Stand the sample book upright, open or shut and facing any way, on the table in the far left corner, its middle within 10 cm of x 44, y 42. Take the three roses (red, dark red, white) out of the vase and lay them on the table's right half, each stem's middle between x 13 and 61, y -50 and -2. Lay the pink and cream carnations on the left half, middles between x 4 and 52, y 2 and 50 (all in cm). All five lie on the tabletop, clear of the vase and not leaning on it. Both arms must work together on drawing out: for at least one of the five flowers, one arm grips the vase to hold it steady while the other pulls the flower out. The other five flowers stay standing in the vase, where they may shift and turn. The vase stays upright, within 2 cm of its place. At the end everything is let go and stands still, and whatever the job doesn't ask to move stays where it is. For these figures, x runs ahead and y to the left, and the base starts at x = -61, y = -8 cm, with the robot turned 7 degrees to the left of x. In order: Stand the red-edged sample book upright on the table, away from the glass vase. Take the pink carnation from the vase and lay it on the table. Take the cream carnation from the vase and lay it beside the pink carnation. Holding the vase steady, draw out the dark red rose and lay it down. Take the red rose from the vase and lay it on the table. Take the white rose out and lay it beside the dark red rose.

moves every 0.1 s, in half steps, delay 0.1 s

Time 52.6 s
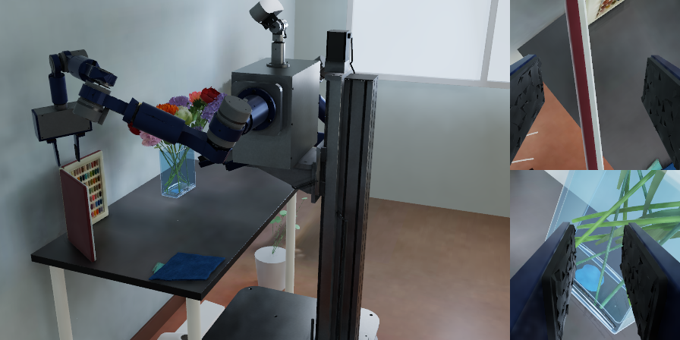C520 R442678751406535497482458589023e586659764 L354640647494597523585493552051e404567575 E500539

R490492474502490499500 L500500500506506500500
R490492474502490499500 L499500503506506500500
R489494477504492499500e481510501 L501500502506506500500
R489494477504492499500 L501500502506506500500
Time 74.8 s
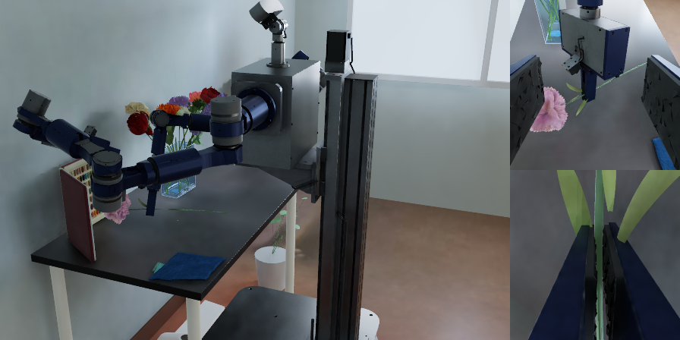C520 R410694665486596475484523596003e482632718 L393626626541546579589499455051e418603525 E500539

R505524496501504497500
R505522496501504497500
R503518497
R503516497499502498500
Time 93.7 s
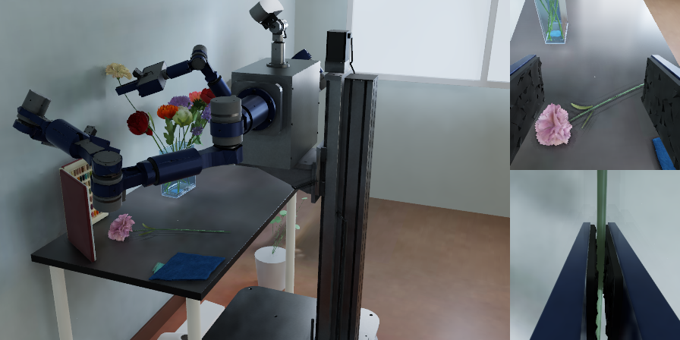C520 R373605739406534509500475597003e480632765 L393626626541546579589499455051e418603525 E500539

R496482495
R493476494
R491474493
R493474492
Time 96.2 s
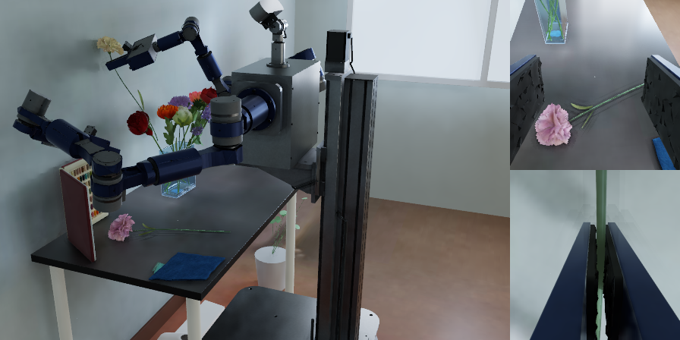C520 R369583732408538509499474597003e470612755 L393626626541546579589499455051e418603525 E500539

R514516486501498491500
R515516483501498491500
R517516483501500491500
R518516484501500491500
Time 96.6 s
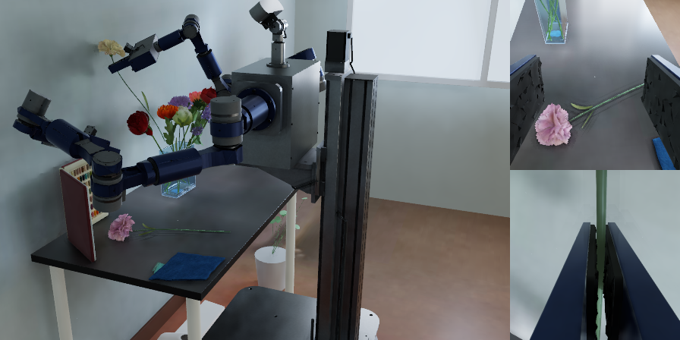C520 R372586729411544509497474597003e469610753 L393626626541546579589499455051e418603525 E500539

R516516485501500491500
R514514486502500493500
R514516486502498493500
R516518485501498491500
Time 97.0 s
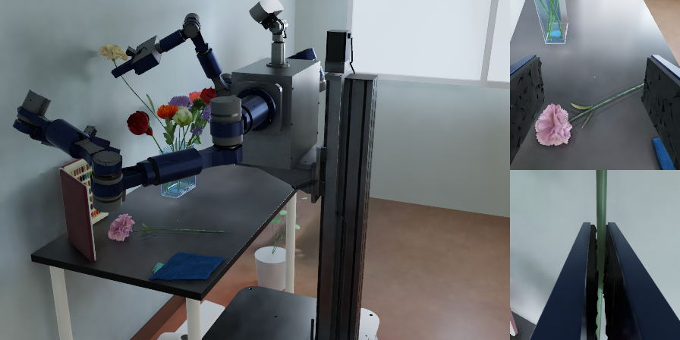C520 R376590726414550509495474596003e469609751 L393626626541546579589499455051e418603525 E500539

R516518485501500491500
R516518485502500493500
R515518483502500493500
R515518483501500491500
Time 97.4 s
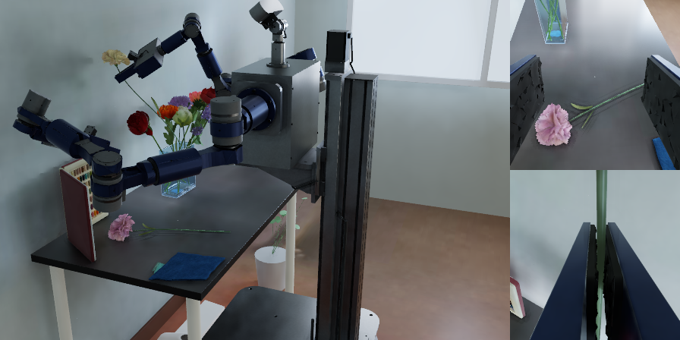C520 R379594723417555510493473596003e468608749 L393626626541546579589499455051e418603525 E500539

R516518485501500491500
R511514489500500494500
R511516489500500494500
R513520489500500494500
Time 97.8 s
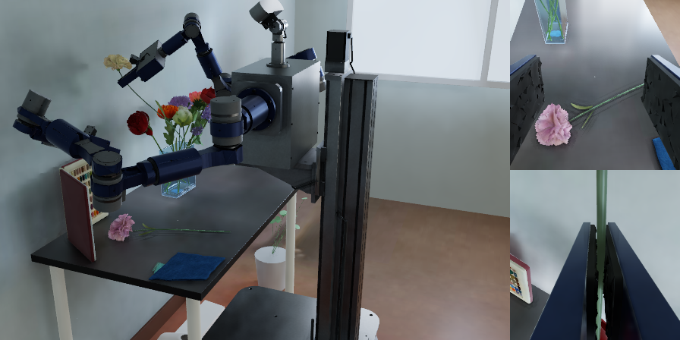C520 R382597720420559510492473596003e468608747 L393626626541546579589499455051e418603525 E500539

R512522487499500492500
R512522487499500492500
R512522487500500494500
R512522487502500493500
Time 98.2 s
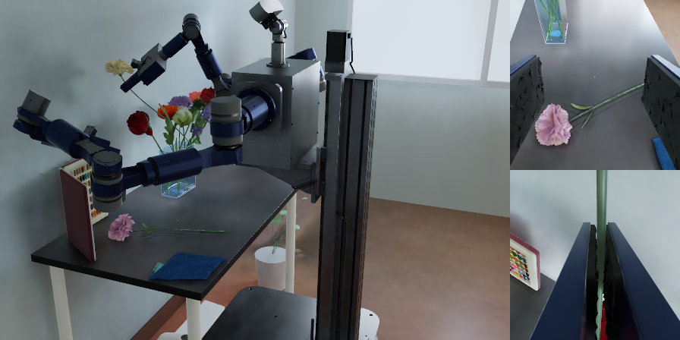C520 R384601718423564509491474596003e468608745 L393626626541546579589499455051e418603525 E500539

R512524487501502491500
R509518490500502494500
R509518490500500494500
R509522490500500494500
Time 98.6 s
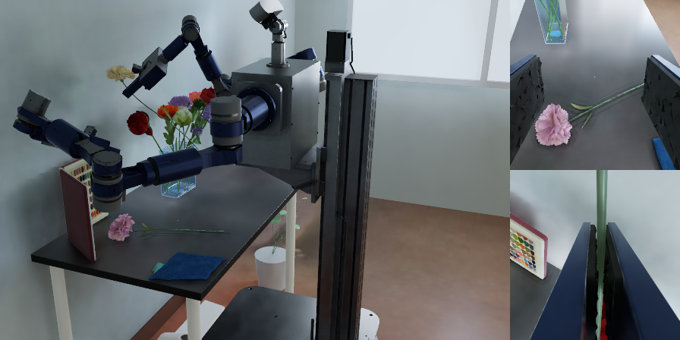C520 R387605715427567510490475596003e468609743 L393626626541546579589499455051e418603525 E500539

R509524490498502494500
R509526490497502493500
R511526489499502492500
R511524489500502494500
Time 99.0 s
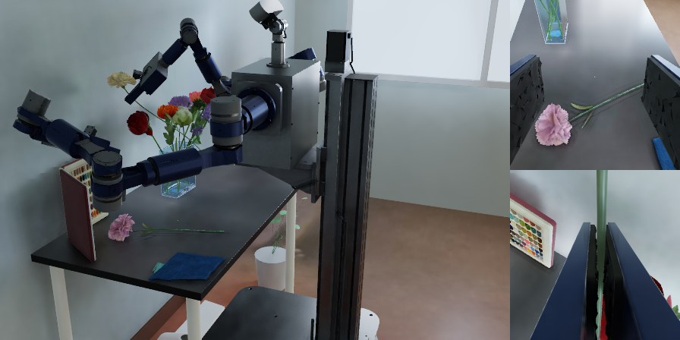C520 R389611713431572510490477597003e469610741 L393626626541546579589499455051e418603525 E500539

R508524488500500494500
R507518491
R508520493498502494500
R508526493497502493500e503510481
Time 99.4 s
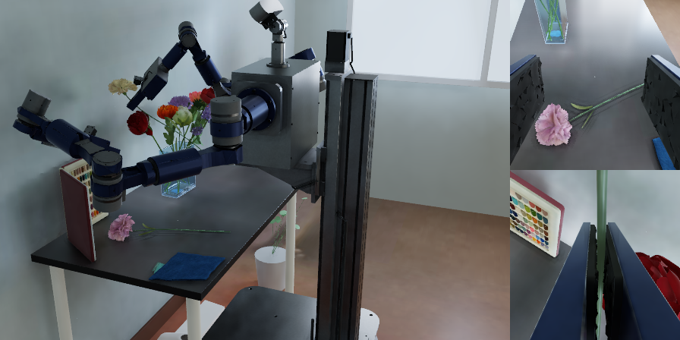C520 R391616711434575510490478597003e469612739 L393626626541546579589499455051e418603525 E500539

R507526491500502494500
R507526491500502494500
R507526491498502494500
R507526491498502494500
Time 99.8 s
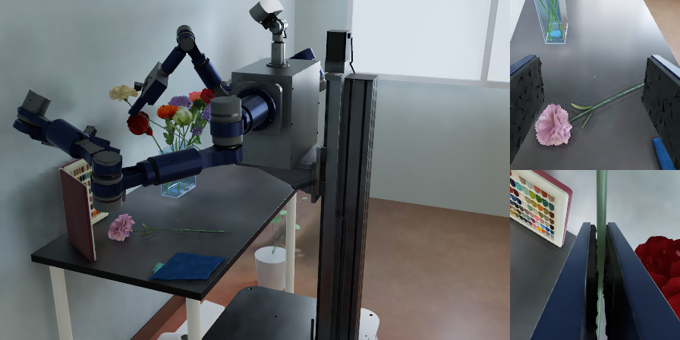C520 R392621709437577510491480597003e470614737 L393626626541546579589499455051e418603525 E500539

R507526491499502492500
R505520491500502494500
R505520491499502496500
R506526493498502494500
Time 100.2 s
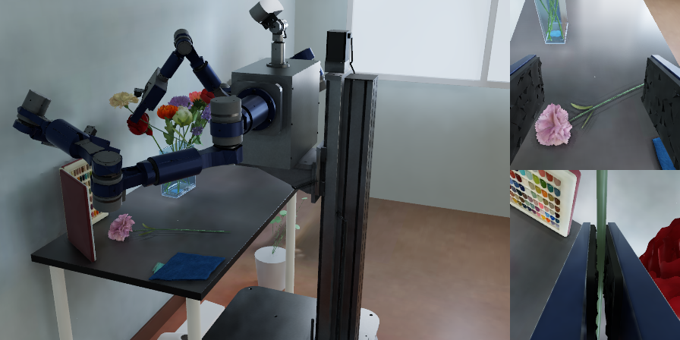C520 R393626707442581510492481598003e471615735 L393626626541546579589499455051e418603525 E500539

R506528493498502494500
R505526491498504494500
R505526491498504494500
R505526491498502494500
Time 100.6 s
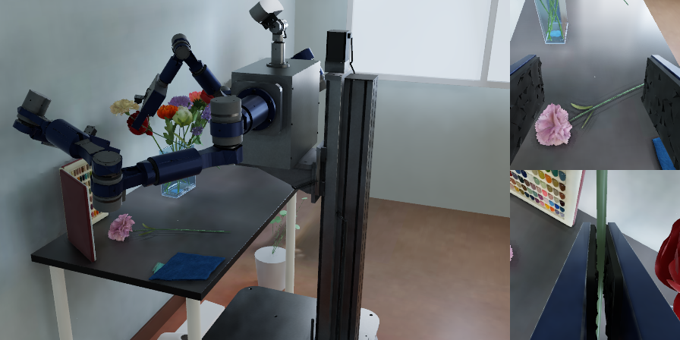C520 R395631706445583510493483598003e471617734 L393626626541546579589499455051e418603525 E500539

R506528493498502494500
R504520494
R504520494499502496500
R506526493498502494500
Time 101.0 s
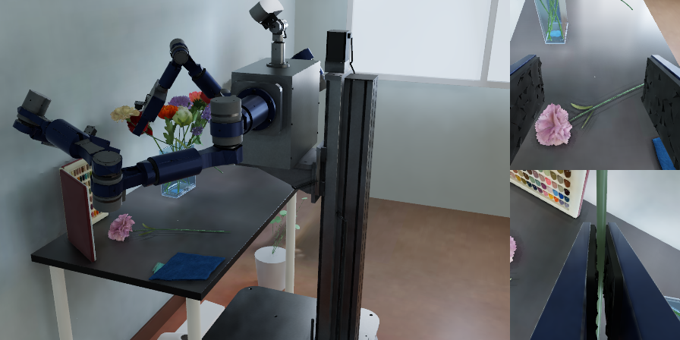C520 R396636704448585510494485599003e472619732 L393626626541546579589499455051e418603525 E500539

R506528493499502492500
R506526493500504494500
R506526493498504494500
R506528493498502494500
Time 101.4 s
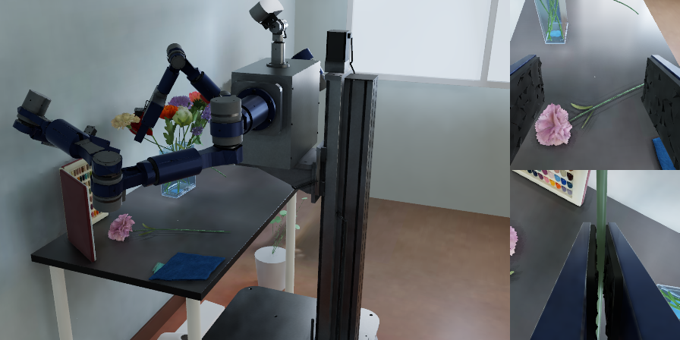C520 R397642703452587510496486599003e473620731 L393626626541546579589499455051e418603525 E500539

R506526493498502494500
R504520494
R502522495499502496500
R505526496498504494500
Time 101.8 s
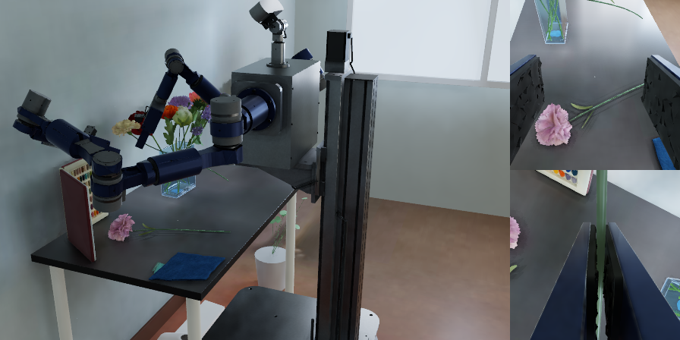C520 R398648701456589510497488599003e474622730 L393626626541546579589499455051e418603525 E500539

R505528496498504494500
R504528494498502494500
R506526493498502494500
R507526495498504494500
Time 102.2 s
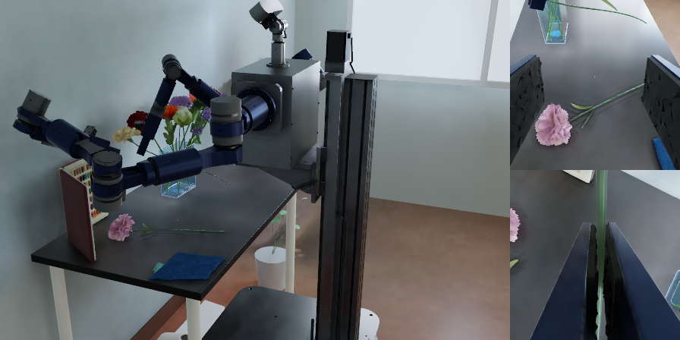C520 R399654700460591509499490599003e475624729 L393626626541546579589499455051e418603525 E500539

R505528496498504494500
R503522497
R503522497499502496500
R505526496498502494500
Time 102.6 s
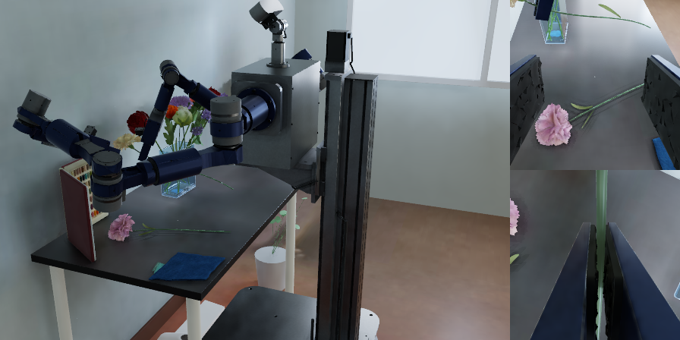C520 R400659699463593509501491600002e476625728 L393626626541546579589499455051e418603525 E500539

R506528498498502494500
R506528498498504494500
R505528496498504494500
R503526497496502495500
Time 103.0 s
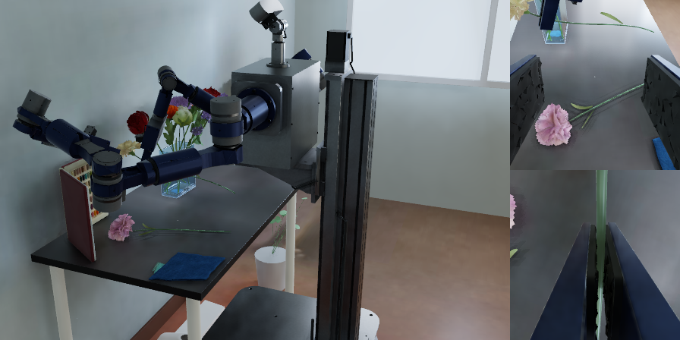C520 R401664699467594508503492600002e476627728 L393626626541546579589499455051e418603525 E500539

R504526499496502495500
R504522499499502496500
R504522499499504496500e506506489
R504526499498504494500
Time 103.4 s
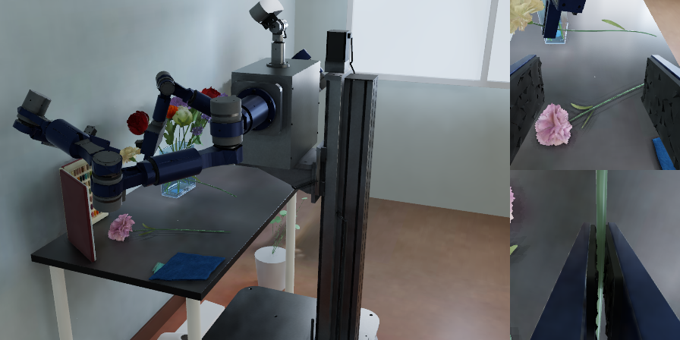C520 R401669699470595507505494600002e477628727 L393626626541546579589499455051e418603525 E500539

R504528500498502494500
R504528500499502496500
R504528500498504494500
R504528500498504494500
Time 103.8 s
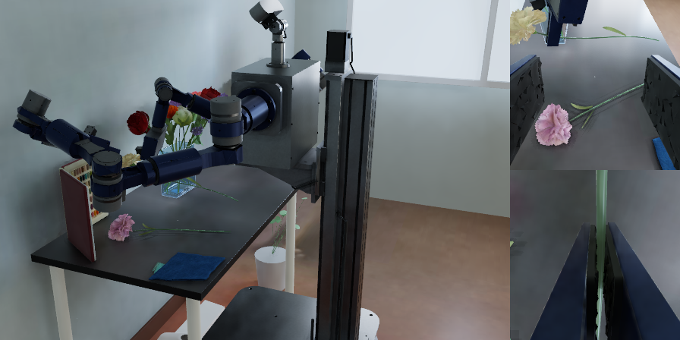C520 R402675698474596506507496600002e478629726 L393626626541546579589499455051e418603525 E500539

R504528500499504496500
R503522501499502496500
R503522501499502496500
R502526499497504497500
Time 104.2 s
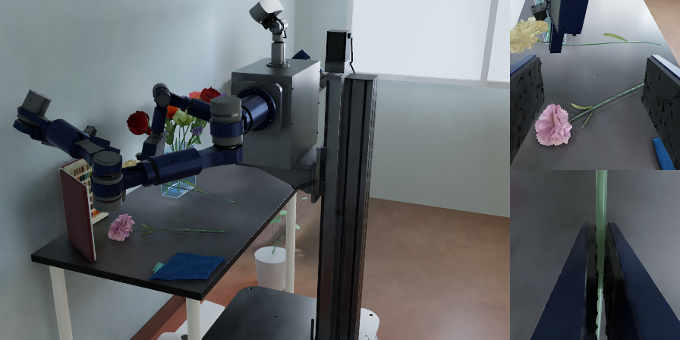C520 R403681698477597505510497600002e479631726 L393626626541546579589499455051e418603525 E500539

R503528501497502497500
R503528501499502496500
R504528500499504496500
R504528500499502496500
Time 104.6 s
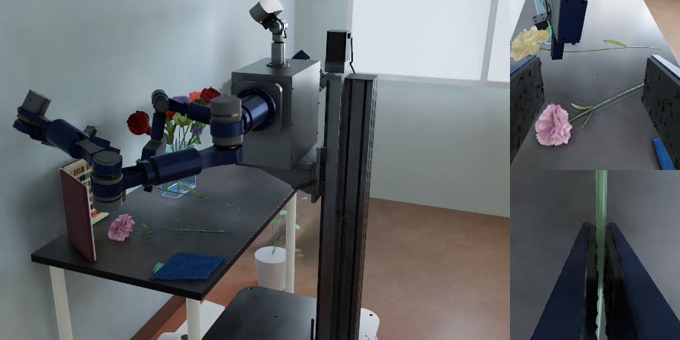C520 R404687698480598504512499599002e479632726 L393626626541546579589499455051e418603525 E500539

R503528501498502494500
R503522501
R502522499
R502526499499502498500
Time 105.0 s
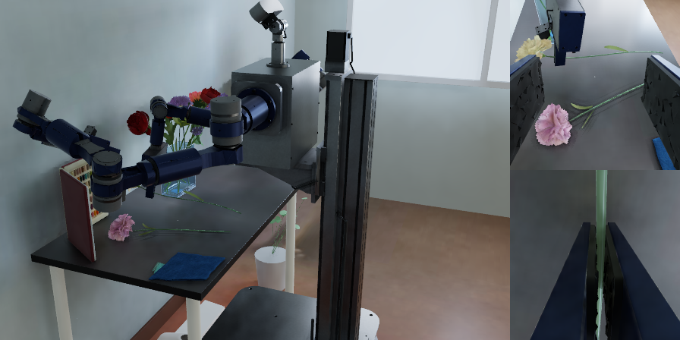C520 R404692698482598503513500599002e480632726 L393626626541546579589499455051e418603525 E500539

R503528501
R501526502499502498500
R503524501
R502520499499502498500
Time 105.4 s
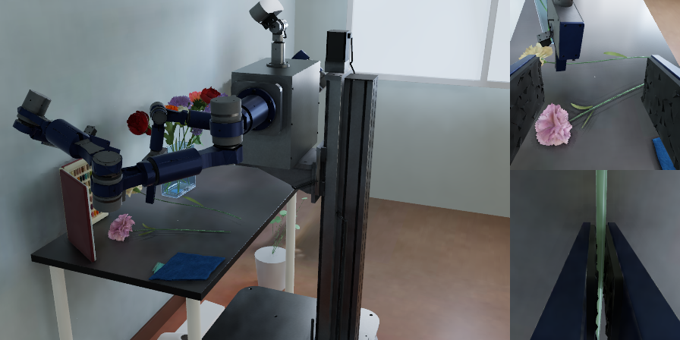C520 R404697698483599503514500599002e480633726 L393626626541546579589499455051e418603525 E500539

R501520502
R501518502499500498500
R502516499
R502510499
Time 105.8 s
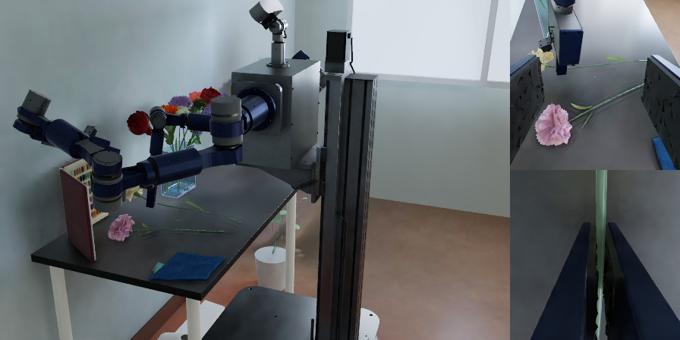C520 R404701698484599502515500599002e481633726 L393626626541546579589499455051e418603525 E500539

R500510500
R500512500
R500510500499500498500
R500510500
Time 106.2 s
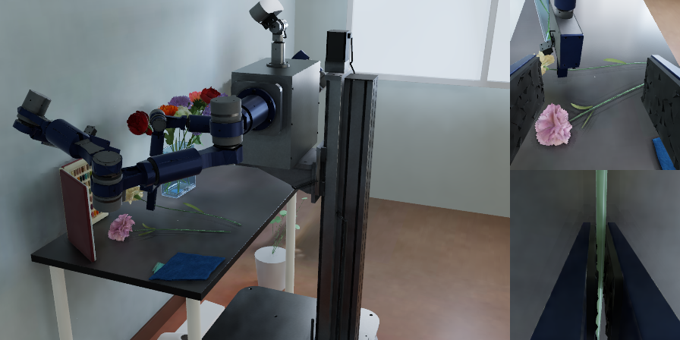C520 R405704698485599502515500599002e481634726 L393626626541546579589499455051e418603525 E500539

R502510499
R500508500
R501508502
R501508502
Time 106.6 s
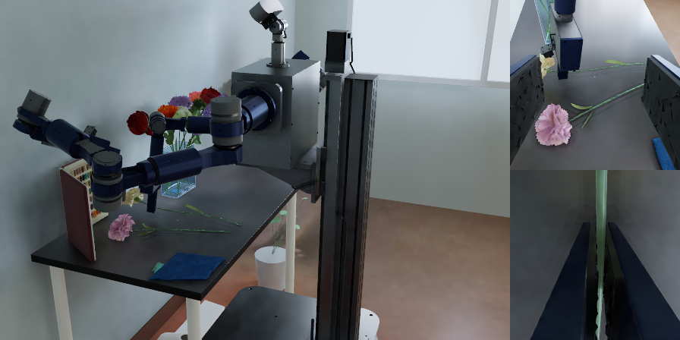C520 R405705699485599502515500599002e481634726 L393626626541546579589499455051e418603525 E500539

R500508500
R500508500
R500510500
R500510500
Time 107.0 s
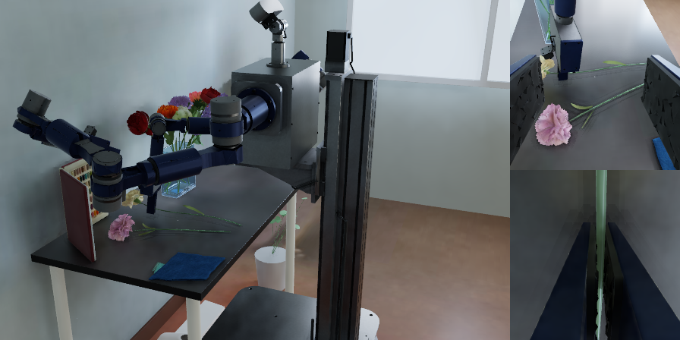C520 R404707699485599502515500599002e481634726 L393626626541546579589499455051e418603525 E500539

R500508500
R500508500
R502504499499502498520
R500502500499502498520
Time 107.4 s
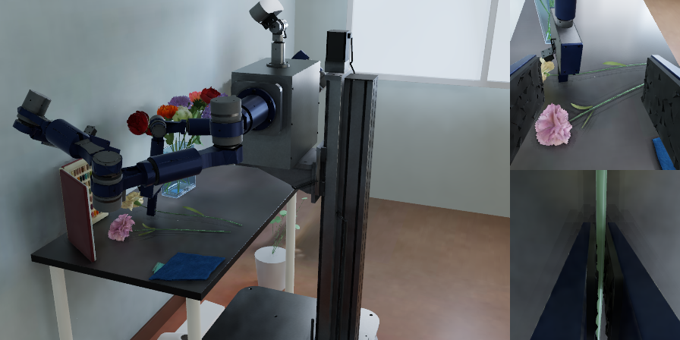C520 R405709699486599502516500599016e481634726 L393626626541546579589499455051e418603525 E500539

R501500502500500500506
hold
hold
hold
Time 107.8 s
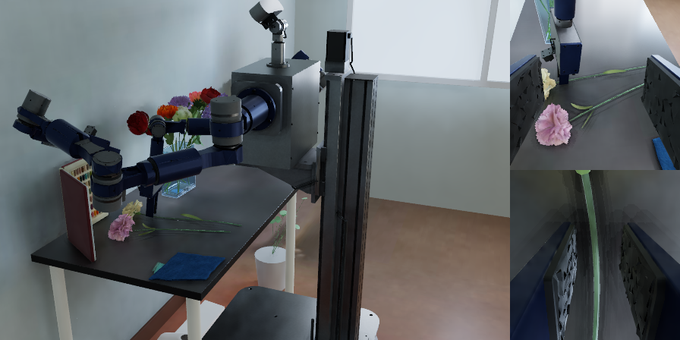C520 R404708699486599501516501599022e481634726 L393626626541546579589499455051e418603525 E500539

hold
hold
hold
hold
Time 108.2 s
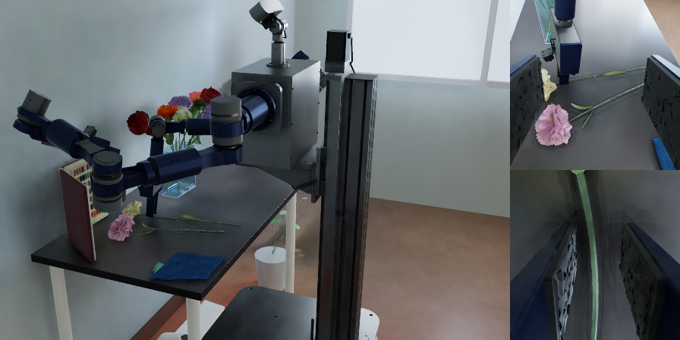C520 R405708699486599501516501599022e481634726 L393626626541546579589499455051e418603525 E500539

hold
R500490500
R502478499
R504472499
R502482499
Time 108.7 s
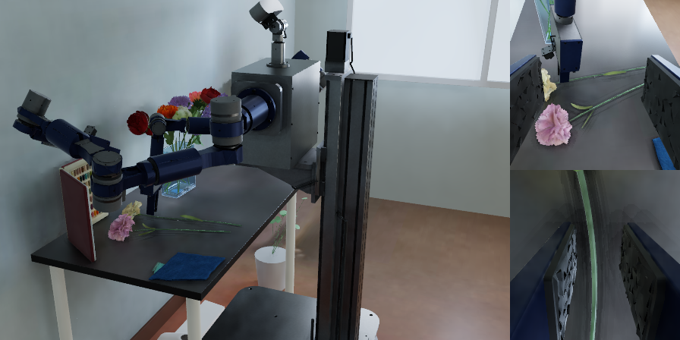C520 R405704699486599502516501599022e481634726 L393626626541546579589499455051e418603525 E500539

R502482499
R504476499
R504474499
R504474499
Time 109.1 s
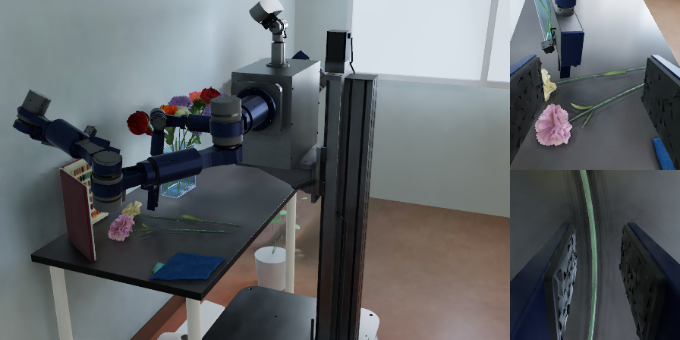C520 R406700698486599502516501599022e481634726 L393626626541546579589499455051e418603525 E500539

R504472499
R504478499
R507482495
R512480491
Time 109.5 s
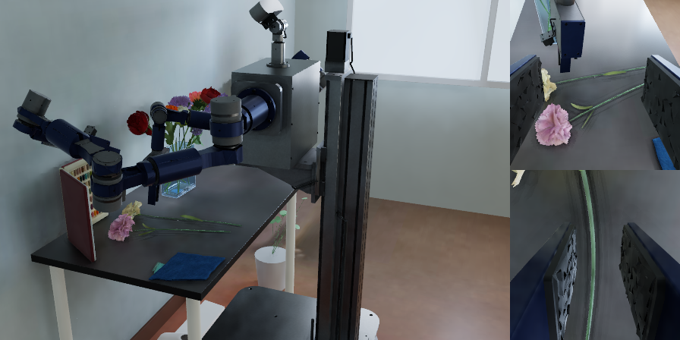C520 R407694698486599502516500599022e481633726 L393626626541546579589499455051e418603525 E500539

R511478489
R511476489
R512476491
R512478491497502499500
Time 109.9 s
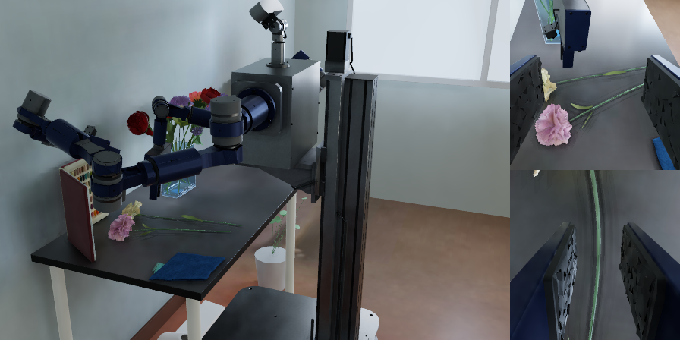C520 R409690697486599502516500599022e481633725 L393626626541546579589499455051e418603525 E500539

R511482489
R511480489
R513478489
R512478487
